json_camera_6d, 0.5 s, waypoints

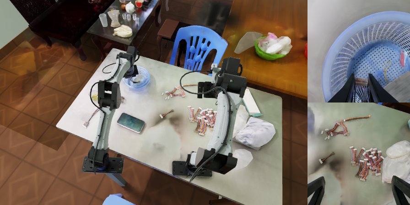R 256 -46 786, 3 4 100, 100 5 -3, 97. L -156 -174 1160, -8 23 97, 96 -24 13, 20. Camera 956, 1 -52 -85
{"right": {"position": [0.256, -0.046, 0.786], "rotation": [0.049, -0.998, 0.036, 0.998, 0.048, -0.028], "gripper": 0.097}, "left": {"position": [-0.156, -0.174, 1.160], "rotation": [-0.259, -0.944, 0.202, 0.963, -0.237, 0.130], "gripper": 0.020}}

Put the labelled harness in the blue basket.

{"right": {"position": [0.256, -0.046, 0.786], "rotation": [0.049, -0.998, 0.037, 0.998, 0.048, -0.030], "gripper": 0.098}, "left": {"position": [-0.153, -0.153, 1.192], "rotation": [-0.248, -0.934, 0.258, 0.966, -0.220, 0.133], "gripper": 0.015}}
